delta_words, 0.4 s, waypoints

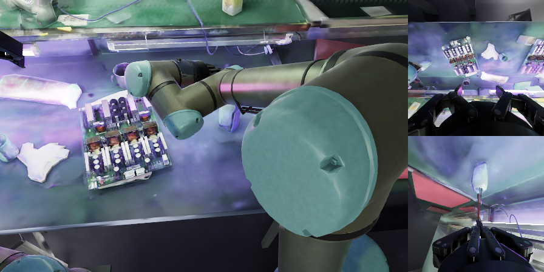R 71 552 642, 67 44 59, -70 12 70, 1. L -398 363 443, -2 87 50, -100 1 -7, 88. Camera 801, 1 80 60, 100 -1 0

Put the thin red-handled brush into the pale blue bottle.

R right 12 down 56 near 5 tipaway 0 close 1
